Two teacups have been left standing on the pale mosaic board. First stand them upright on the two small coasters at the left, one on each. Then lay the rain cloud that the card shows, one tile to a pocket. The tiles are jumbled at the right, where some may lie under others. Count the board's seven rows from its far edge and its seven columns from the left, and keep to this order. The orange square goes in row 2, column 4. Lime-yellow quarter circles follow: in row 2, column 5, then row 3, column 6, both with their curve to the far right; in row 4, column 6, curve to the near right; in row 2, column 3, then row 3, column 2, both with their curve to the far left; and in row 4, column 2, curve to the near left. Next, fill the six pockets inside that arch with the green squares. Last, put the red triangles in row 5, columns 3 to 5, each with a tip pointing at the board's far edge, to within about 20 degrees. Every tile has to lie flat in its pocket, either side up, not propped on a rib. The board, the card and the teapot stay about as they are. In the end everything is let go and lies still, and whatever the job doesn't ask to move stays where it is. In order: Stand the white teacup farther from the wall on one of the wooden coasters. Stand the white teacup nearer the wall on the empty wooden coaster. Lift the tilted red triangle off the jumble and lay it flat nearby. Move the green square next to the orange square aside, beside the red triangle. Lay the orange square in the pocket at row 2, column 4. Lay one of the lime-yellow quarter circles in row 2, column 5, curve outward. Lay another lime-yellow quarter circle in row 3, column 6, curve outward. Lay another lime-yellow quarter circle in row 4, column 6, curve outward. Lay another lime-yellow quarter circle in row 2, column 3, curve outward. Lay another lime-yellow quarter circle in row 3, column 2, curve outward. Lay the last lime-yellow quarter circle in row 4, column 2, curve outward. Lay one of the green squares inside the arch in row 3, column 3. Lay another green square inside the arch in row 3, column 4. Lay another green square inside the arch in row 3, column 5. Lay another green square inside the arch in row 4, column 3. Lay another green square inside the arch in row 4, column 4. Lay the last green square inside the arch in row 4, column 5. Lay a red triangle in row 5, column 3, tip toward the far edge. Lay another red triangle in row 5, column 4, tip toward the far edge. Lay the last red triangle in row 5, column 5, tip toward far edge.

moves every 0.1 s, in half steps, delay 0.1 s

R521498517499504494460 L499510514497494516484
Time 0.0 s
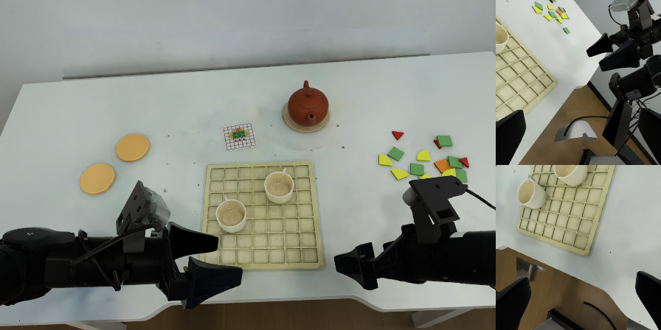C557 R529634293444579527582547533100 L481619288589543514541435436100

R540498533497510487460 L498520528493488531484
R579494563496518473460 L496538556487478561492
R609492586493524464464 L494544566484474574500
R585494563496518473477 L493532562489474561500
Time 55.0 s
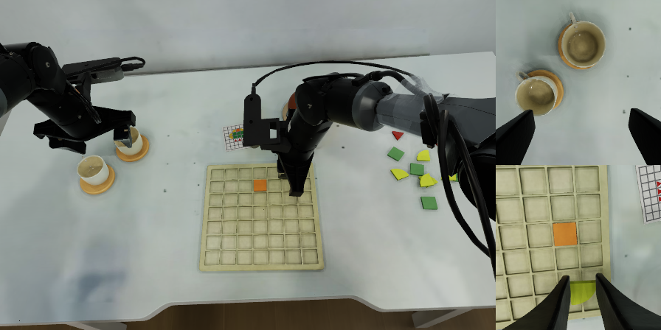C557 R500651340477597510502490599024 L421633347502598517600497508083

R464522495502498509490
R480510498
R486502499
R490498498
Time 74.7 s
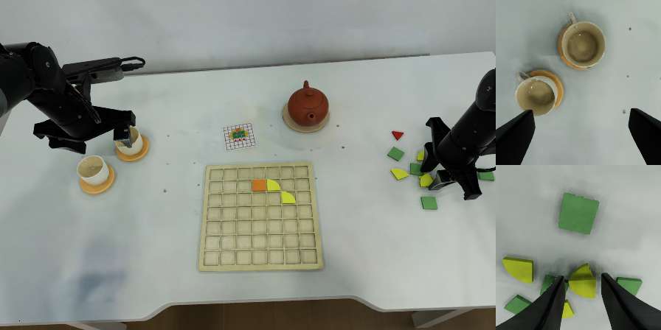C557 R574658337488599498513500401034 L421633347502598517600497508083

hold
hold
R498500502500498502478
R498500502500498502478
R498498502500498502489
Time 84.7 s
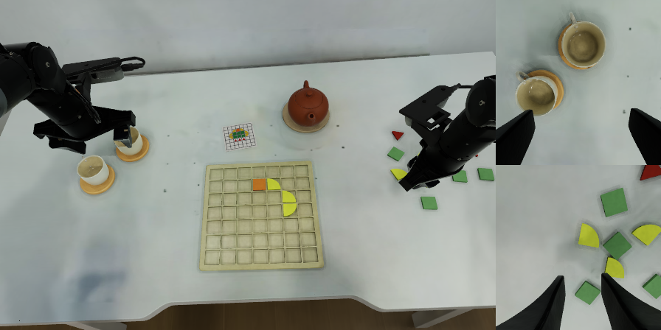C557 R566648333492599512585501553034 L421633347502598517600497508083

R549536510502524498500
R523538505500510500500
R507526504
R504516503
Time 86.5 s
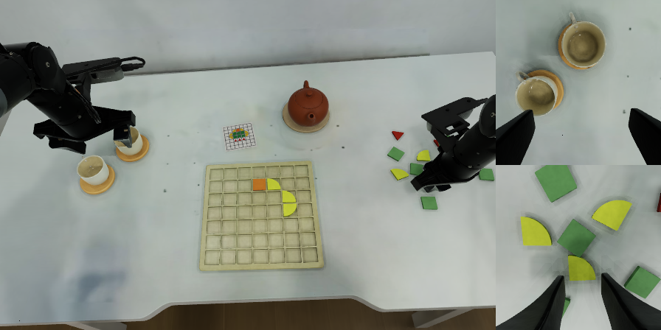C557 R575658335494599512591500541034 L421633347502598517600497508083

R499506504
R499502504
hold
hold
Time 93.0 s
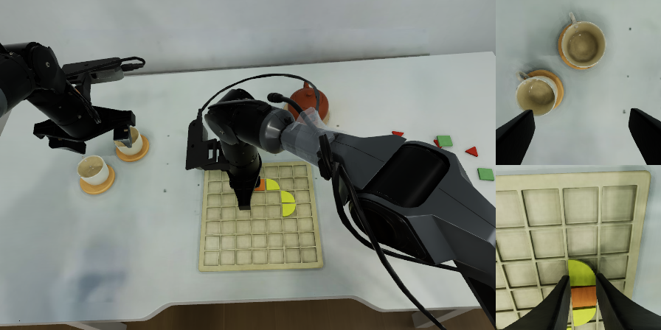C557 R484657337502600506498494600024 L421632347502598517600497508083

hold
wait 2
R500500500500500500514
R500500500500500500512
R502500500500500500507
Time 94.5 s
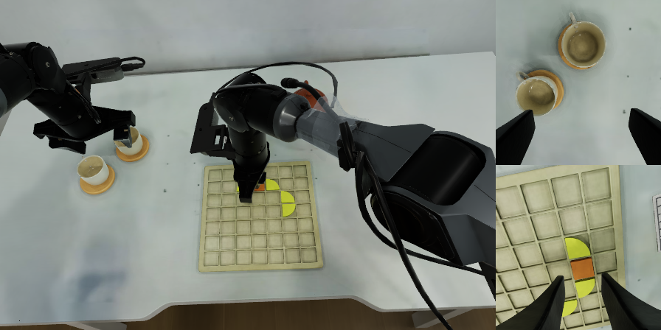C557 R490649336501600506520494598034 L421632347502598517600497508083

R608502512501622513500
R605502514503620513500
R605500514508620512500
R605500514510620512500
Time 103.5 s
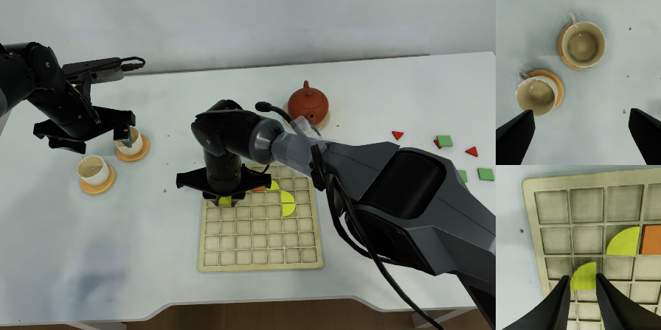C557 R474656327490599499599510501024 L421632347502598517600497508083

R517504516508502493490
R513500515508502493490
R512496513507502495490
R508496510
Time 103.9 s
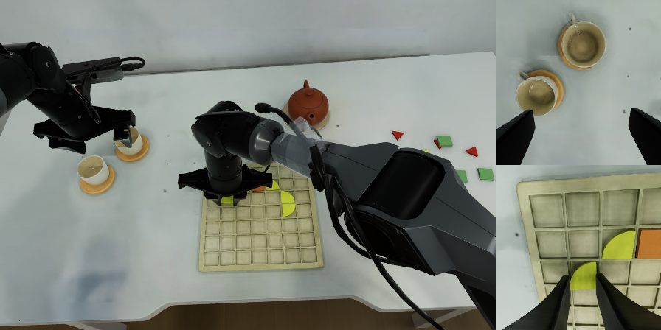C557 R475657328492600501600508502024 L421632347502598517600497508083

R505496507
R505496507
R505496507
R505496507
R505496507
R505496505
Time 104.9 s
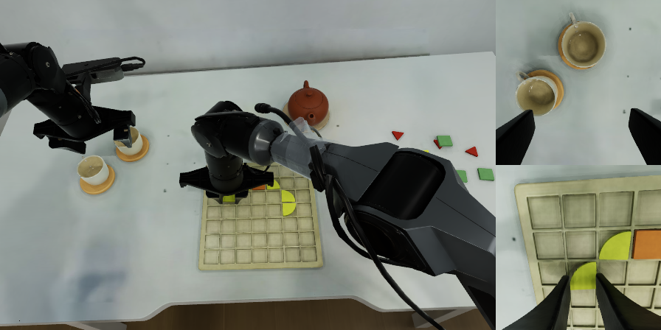C557 R476657329493600503600507501024 L421632347502598517600497508083

hold
R500498500500500500514
R500500500500500500510
R500500500500500500505
hold
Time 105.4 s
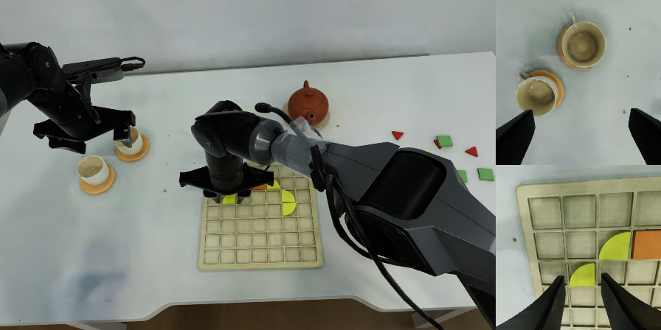C557 R476657329493600503600507501033 L421632347502598517600497508083

hold
hold
R504478499
R506456499498500500500
R553454511496522499500
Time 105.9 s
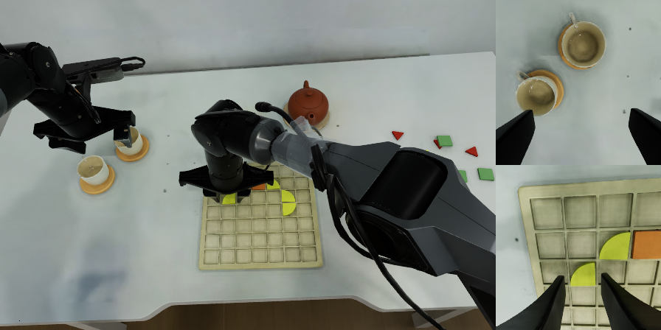C557 R475655330492600504600508501033 L421632347502598517600497508083

R596458522496544497500
R635478530495564497500
R651494538496572499500
R655502541498574500500
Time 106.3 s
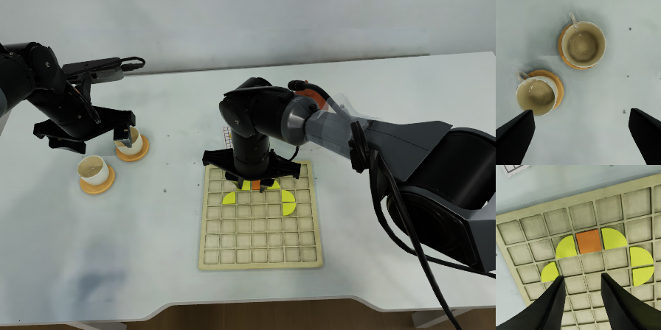C557 R491648332495600503597506478033 L421632347502598517600497508083

R653502538498574500500
R649500537498574500500
R650500535498572502500
R650500535496572501500
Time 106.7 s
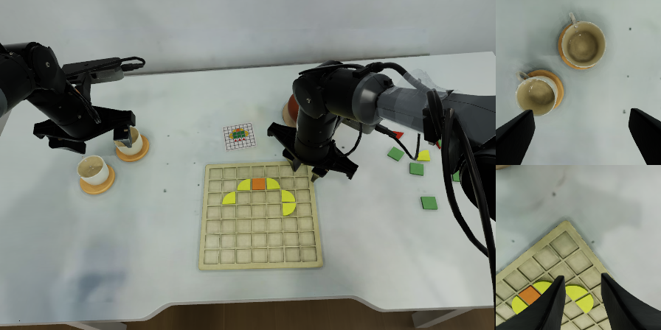C557 R516648338497600504579505439033 L421632347502598517600497508083

R652502536496572501500
R651502532496574501500
R650502527495574503500
R648502527495574503500
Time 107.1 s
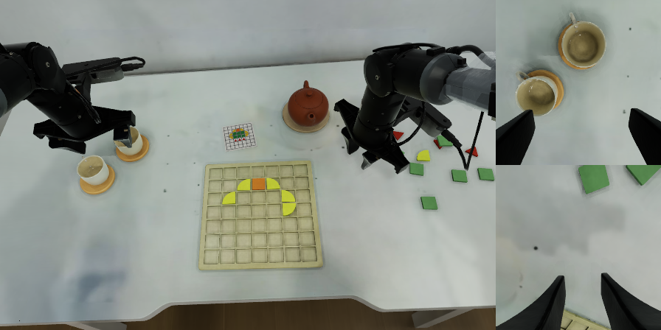C557 R543648345500600504548503413033 L421632347502598517600497508083

R645504528495572505500
R629504527495566505500
R615508524495558505500
R585524516493546505500
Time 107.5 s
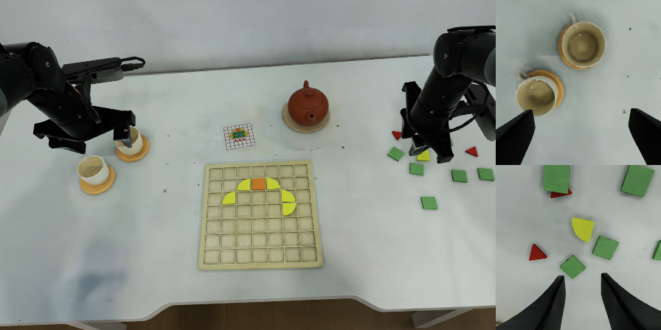C557 R567647351500600505511505401033 L421632347502598517600497508083

R561536511495536505500
R530538502495520505500
R510534500497508504500
R500522502
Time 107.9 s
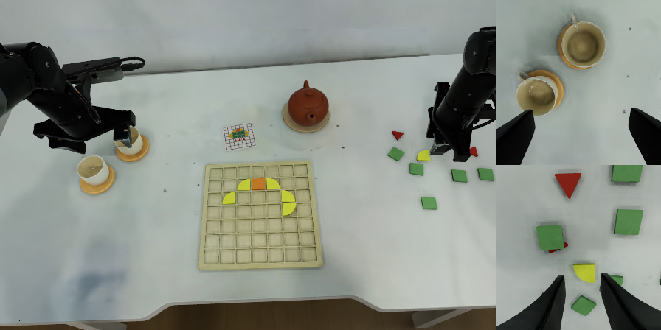C557 R578651353500600503493503400033 L421632347502598517600497508083

R496516499
R495514495495502503500
R495514495495502503500
R495512493495502503500
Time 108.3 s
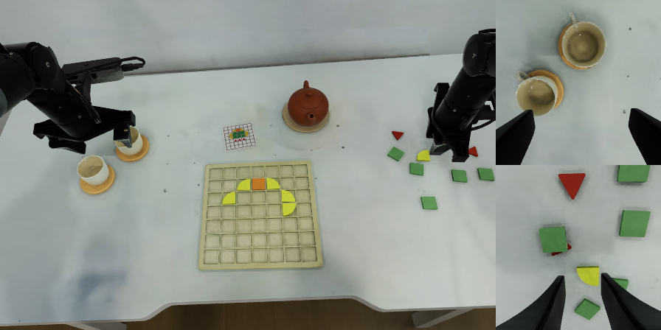C557 R578652353500600504493504400033 L421632347502598517600497508083

R495510495
R496508497
R498506498
hold
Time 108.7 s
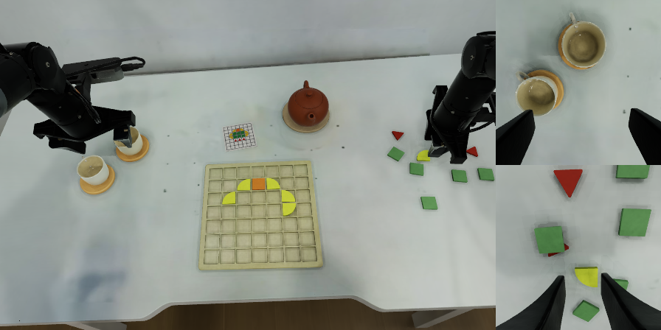C557 R577654353499600502492502400033 L421632347502598517600497508083

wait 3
R498508500
R496520501498502502500
R496526501
R498526502
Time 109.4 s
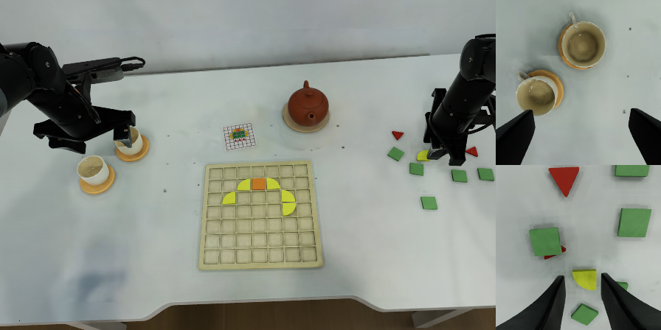C557 R577656352499600500492500400033 L421632347502598517600497508083

R499520504500500500500
R499516504
R499510504
R499504504
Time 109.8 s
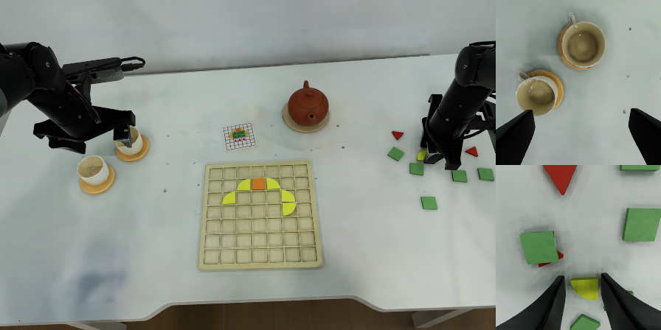C557 R577659352499600500492499400033 L421632347502598517600497508083

R499500504
R499500504
R499500504
R499500504
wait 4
R498500502500500500479
R498500502500500500479
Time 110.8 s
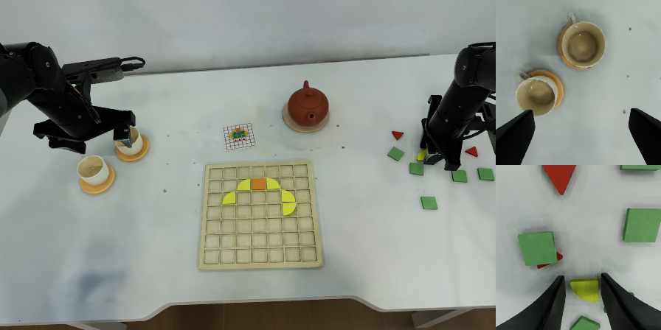C557 R577659352499600500492499400028 L421632347502598517600497508083

R498500502500500500489
R498500500500498500489
R498500500500498500489
R498476498
R497454495
R456440487501478496490
R416434472500458492490
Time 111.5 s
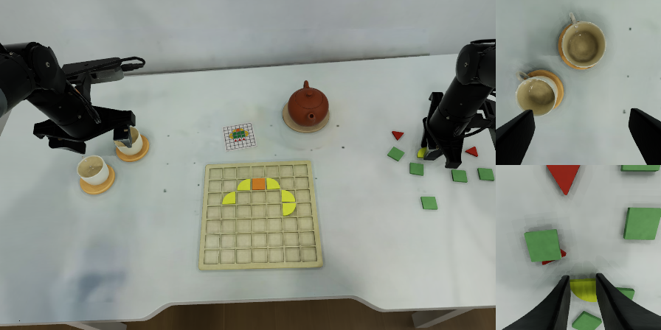C557 R577657353499600501492501400024 L421632347502598517600497508083

R375454462502438488490
R359476452503428486490
R355490449505426485490
R356492456509426486490
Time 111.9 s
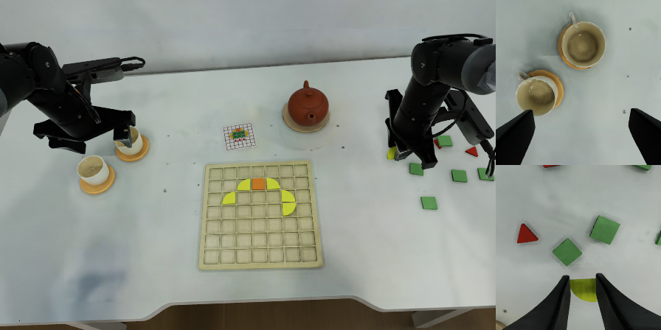C557 R555650347502600503524502403024 L421632347502598517600497508083

R355492459513424486490
R357492462513424488490
R357492462515424489490
R357492462514426491490
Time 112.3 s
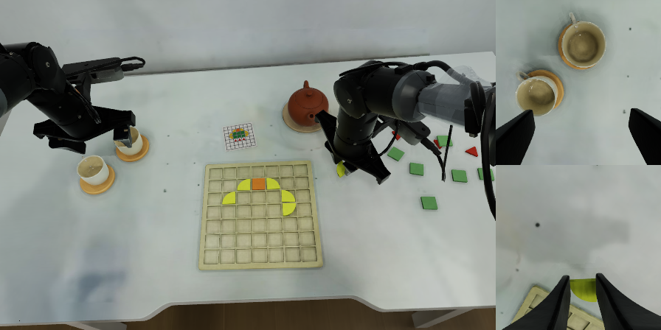C557 R529649340505599510561505421024 L421632347502598517600497508083

R354492465516426493490
R352494467516424493490
R351494469517424495490
R352494467517424495490
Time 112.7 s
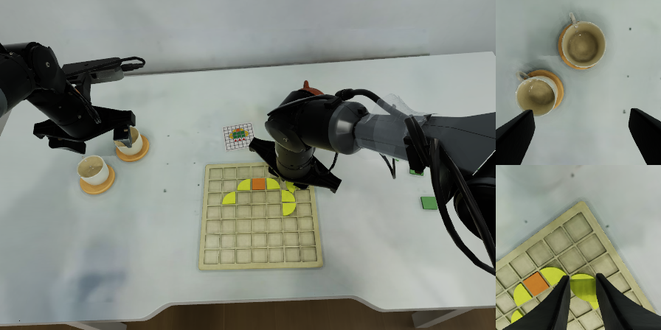C557 R503649333501598519588508453024 L421632347502598517600497508083

R365494472517432497490
R379496475515438499490
R410510483513452499490
R433524490510462500490
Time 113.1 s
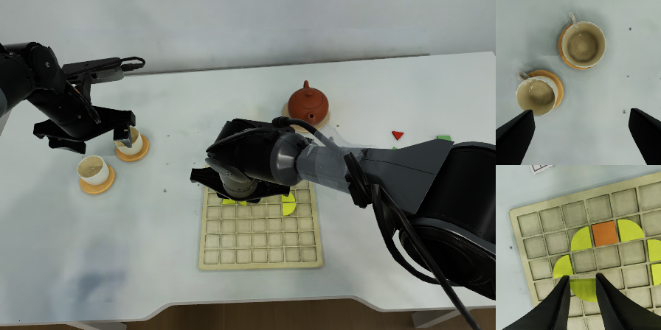C557 R480649327492597525599511489024 L421632347502598517600497508083

R466526497506476499490
R485522503504488499490
R497510505504494499490
R499500506504496499490
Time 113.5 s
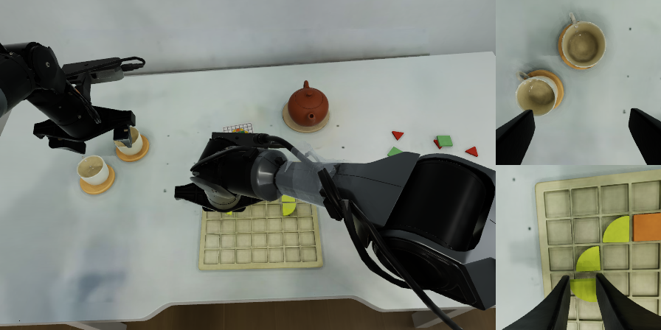C557 R474654326489596525599511500024 L421632347502598517600497508083

R501496506
R501496506
R501496504
R501496504
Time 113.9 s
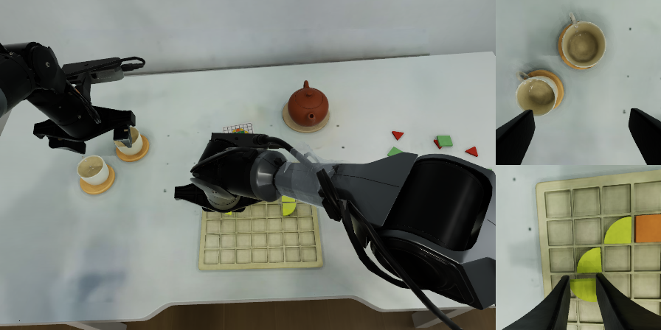C557 R474655326489596526599511501024 L421632347502598517600497508083

R501496504
hold
hold
hold
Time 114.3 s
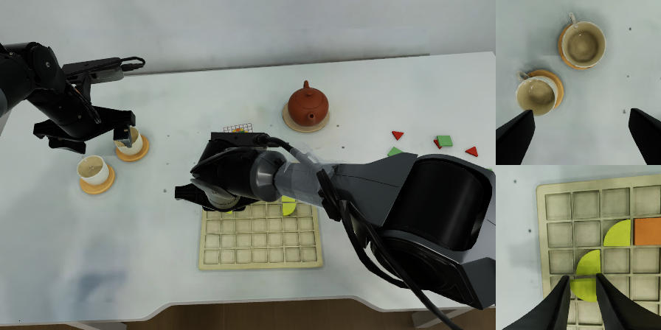C557 R474654326490596526599510502024 L421632347502598517600497508083

hold
R502510498498498498490
R505522497497498495490
R505520497
R502516498
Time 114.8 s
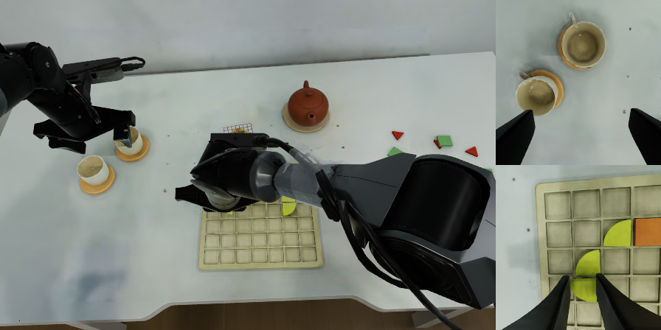C557 R474656326490596526600509503024 L421632347502598517600497508083

R502508500
R500504500
hold
hold
R508504493496502497490
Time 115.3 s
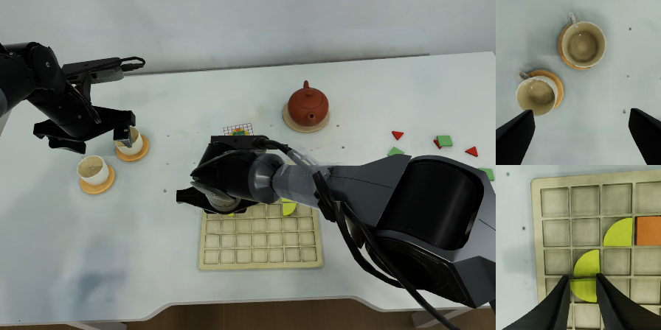C557 R475657326491596526600509503024 L421632347502598517600497508083

R515504485493504494490
R515502485493504494490
R513500488493502494490
R510500490495502497490
R508500491
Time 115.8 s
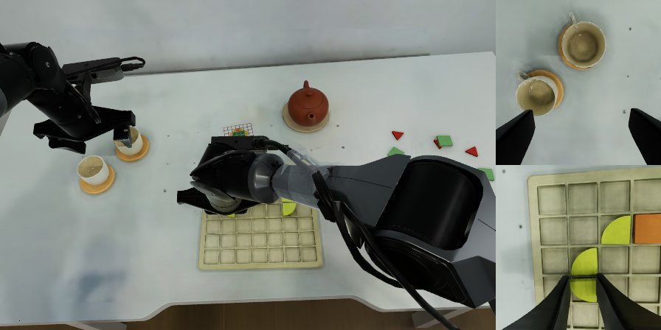C557 R475657326492597525600507503024 L421632347502598517600497508083

R508500493
R508500493
R508500493
R507500495
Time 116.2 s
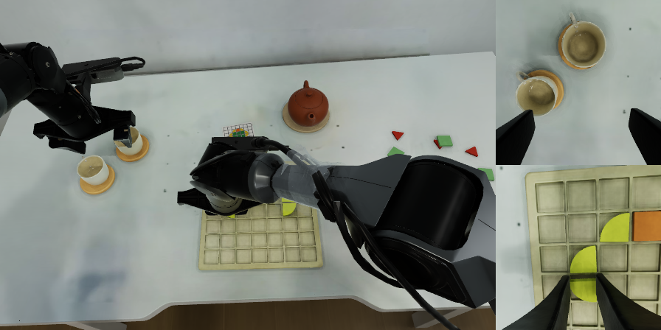C557 R475657325492597524600507502024 L421632347502598517600497508083

R505500497
R504500499
hold
hold
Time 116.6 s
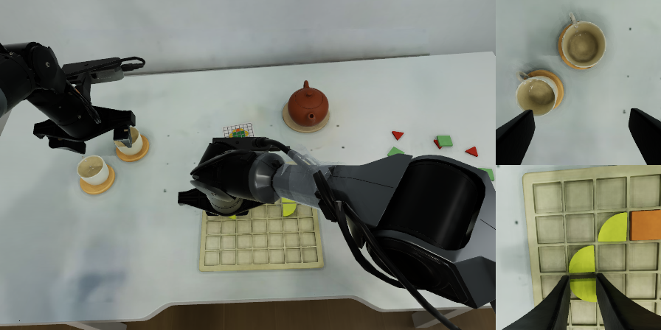C557 R476657325493597523600507502024 L421632347502598517600497508083

hold
R500500500500500500514
R500500498500500500511
R500500500500500500507
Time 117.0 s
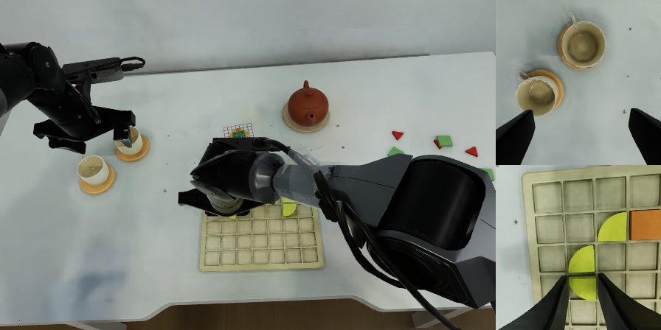C557 R476657324493597523600507502030 L421632347502598517600497508083

hold
R497498504
R498498502
R496498501
R496498501
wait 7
R505476503
R511452504
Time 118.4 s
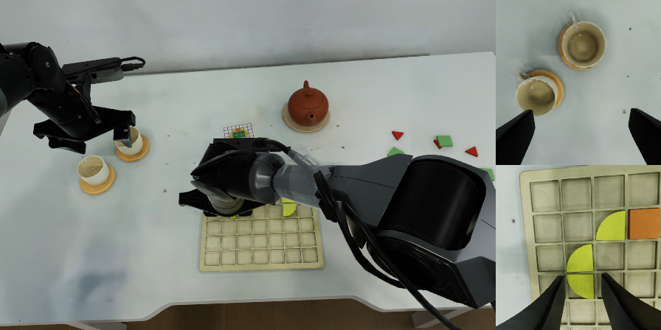C557 R476657324493597523600506502034 L421632347502598517600497508083

R557450518498514500500
R603460534496528499500
R646484545493538496500
R664502549493542496500
